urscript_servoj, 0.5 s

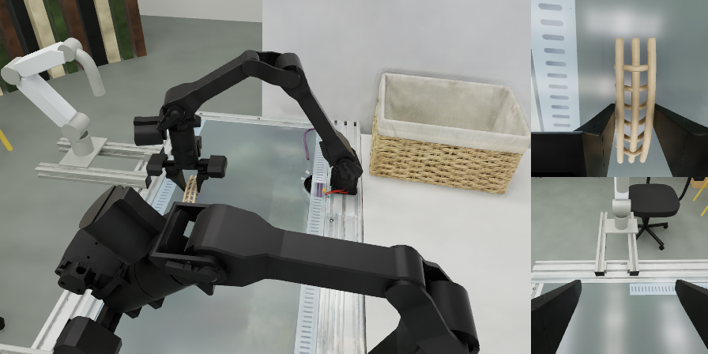R joints -1 70 73 -43 0 0, -354 -302 275, -77 0 -64, 1 100 0, 86. L joints 13 121 91 -61 0 99, -382 216 20, 2 1 -100, 100 7 2, 28. Camera -80 -596 774, -11 76 -65, 99 14 1
servoj([-0.0101, 1.2168, 1.2828, -0.7571, -0.0042, -0.0032]) # right
rq_move(0) # right
servoj([0.2295, 2.1134, 1.5888, -1.0704, 0.0060, 1.7255]) # left
rq_move(173) # left

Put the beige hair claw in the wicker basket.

servoj([0.1531, 1.8611, 1.5125, -1.2259, 0.0065, 1.6507]) # left
rq_move(255) # left
